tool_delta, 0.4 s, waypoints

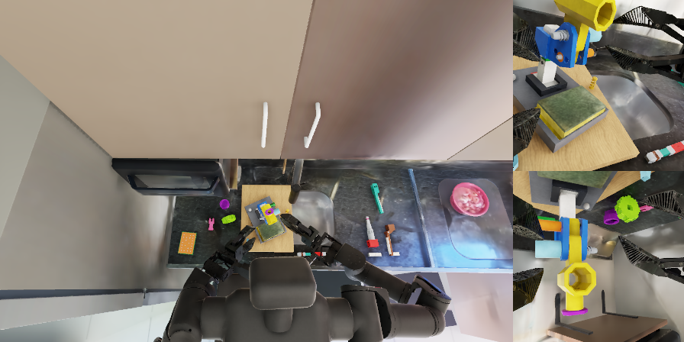R 124 1166 275, -76 16 62, -9 -99 14, 36. L 2 1226 218, 58 50 64, 0 79 -62, 57. Camera 1347, 1 92 39, 100 -1 0

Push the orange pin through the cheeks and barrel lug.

R497497499501500500501 L501531494459492475501
